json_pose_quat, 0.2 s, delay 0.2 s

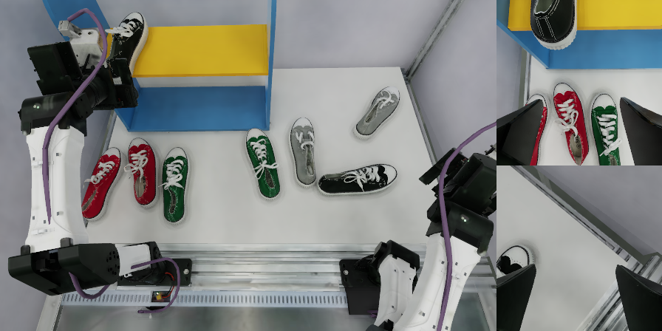R 168 -454 211, 56 -66 -51, -76 -65 0, 86. L 362 355 342, 85 3 -53, 3 -100 0, 84. Camera -111 24 859, 47 3 -88, 0 -100 -3
{"right": {"position": [0.168, -0.454, 0.211], "rotation": [0.208, 0.788, -0.366, 0.449], "gripper": 0.086}, "left": {"position": [0.362, 0.355, 0.342], "rotation": [0.008, -0.874, -0.011, -0.485], "gripper": 0.084}}

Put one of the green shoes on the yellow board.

{"left": {"position": [0.343, 0.249, 0.287], "rotation": [0.037, -0.850, -0.075, -0.520]}}
